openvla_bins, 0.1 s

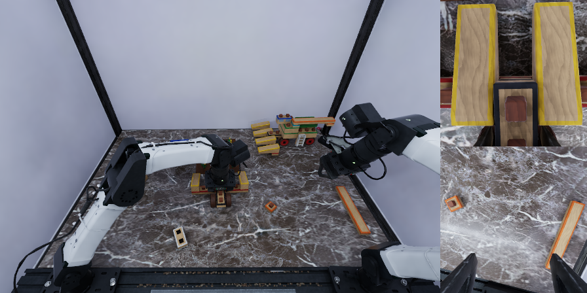R 337 75 614, -10 45 89, 96 -19 20, 63. L 0 161 756, 0 61 80, 100 -5 3, 43. Camera 660, -1 -76 -65

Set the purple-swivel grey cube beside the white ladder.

128 128 128 128 128 128 172 127 121 122 128 128 128 118
